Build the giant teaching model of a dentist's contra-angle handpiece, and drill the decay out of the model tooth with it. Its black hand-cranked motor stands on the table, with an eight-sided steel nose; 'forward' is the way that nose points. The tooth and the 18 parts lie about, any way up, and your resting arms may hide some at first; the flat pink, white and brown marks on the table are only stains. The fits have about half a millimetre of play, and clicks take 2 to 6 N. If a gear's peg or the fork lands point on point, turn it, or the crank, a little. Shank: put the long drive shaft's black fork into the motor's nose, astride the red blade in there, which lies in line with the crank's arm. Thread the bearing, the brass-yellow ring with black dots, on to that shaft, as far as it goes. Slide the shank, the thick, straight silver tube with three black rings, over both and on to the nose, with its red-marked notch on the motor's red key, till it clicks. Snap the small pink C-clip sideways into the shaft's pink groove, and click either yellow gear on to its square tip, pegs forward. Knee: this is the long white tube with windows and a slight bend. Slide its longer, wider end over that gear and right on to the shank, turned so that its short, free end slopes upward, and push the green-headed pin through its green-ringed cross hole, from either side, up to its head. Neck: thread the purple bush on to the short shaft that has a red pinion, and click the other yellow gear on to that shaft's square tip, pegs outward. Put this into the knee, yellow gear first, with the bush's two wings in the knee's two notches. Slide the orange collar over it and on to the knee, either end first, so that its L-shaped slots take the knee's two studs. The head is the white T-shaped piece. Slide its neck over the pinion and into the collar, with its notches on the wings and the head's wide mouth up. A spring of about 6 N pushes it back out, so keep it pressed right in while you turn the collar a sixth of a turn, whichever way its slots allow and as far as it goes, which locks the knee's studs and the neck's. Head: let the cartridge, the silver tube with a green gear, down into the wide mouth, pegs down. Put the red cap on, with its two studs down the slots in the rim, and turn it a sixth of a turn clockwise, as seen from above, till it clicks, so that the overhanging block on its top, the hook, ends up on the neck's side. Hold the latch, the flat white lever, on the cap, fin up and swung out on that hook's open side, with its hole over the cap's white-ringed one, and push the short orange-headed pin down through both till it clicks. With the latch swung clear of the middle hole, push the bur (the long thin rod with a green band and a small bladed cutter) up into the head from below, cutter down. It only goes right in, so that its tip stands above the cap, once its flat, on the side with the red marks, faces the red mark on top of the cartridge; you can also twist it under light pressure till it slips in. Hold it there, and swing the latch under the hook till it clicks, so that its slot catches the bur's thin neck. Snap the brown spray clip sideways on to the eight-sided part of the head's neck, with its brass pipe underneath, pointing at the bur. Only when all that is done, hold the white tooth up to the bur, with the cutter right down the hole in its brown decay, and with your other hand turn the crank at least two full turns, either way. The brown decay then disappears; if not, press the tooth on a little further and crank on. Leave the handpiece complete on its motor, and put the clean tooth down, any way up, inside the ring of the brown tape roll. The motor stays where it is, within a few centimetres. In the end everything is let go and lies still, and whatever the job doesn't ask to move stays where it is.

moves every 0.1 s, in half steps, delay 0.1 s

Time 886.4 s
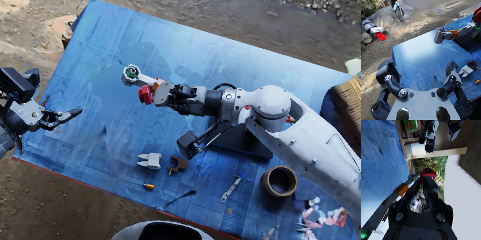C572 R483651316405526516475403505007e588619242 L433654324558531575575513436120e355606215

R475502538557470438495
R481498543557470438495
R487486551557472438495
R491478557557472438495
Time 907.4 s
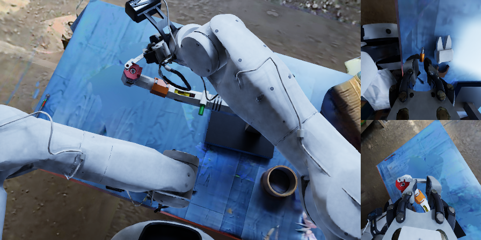C572 R481653348445572542573518566023e559603256 L480700276476597508522498597010e422607278

L484404583505490457492
L485404581505490453492
L485406581506488448492e366496451
L485408579506488446492e375512442
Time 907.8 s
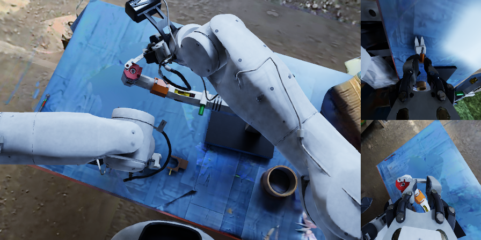C572 R481653348445572542573518566023e559603256 L477681293508599510513489598010e397600272

L486412575503486445492
L486412575504486447492
L482412578506486446492
L481412580506486446492e444522447
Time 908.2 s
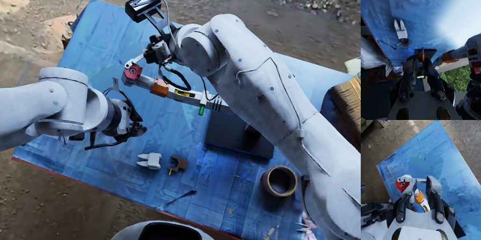C572 R481653348445572542573518566022e559603256 L475663308545588515500484599010e379601261

L480410583505486451492e459524459
L480410585503488451492
L480408585502490456492
L478410585502488462492
